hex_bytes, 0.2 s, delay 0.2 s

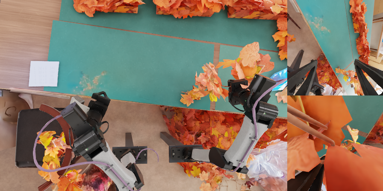R 472 764 83, 11 90 43, 27 39 -88, 43. L -108 749 7, 9 83 55, 37 -54 76, 89. Camera 1098, 10 99 5, 100 -10 0

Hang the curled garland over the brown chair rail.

68B7B17F681178E8A593570790A80B7B87D07BF00D
